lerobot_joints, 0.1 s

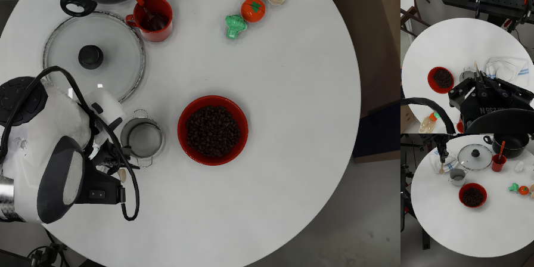R joints -3 4 4 -137 -16 133 -4, 463 -21 178, -13 -17 -98, -29 95 -13, 5. Camera 478 -192 979, 12 3 -99, 30 -95 1
{"j1.pos": -3.2, "j2.pos": 4.3, "j3.pos": 4.3, "j4.pos": -137.1, "j5.pos": -15.6, "j6.pos": 133.2, "j7.pos": -3.6, "grip.pos": 5}

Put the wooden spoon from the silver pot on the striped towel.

{"j1.pos": -1.9, "j2.pos": 11.0, "j3.pos": 5.0, "j4.pos": -131.0, "j5.pos": -15.7, "j6.pos": 119.6, "j7.pos": -4.0, "grip.pos": 0}
